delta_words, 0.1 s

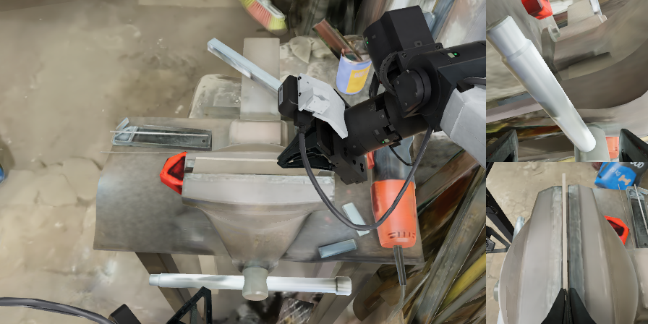R 58 499 328, -78 63 0, 3 3 100, 2. L -67 664 191, 32 11 94, 36 -93 -1, 69. Camera 716, 0 84 54, 100 0 0

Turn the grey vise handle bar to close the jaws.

R right 2 down 1 away 1 tipaway 1 tipright 1 close 2 L right 2 away 29 tipnear 3 ccw 8 tipright 12 open 1
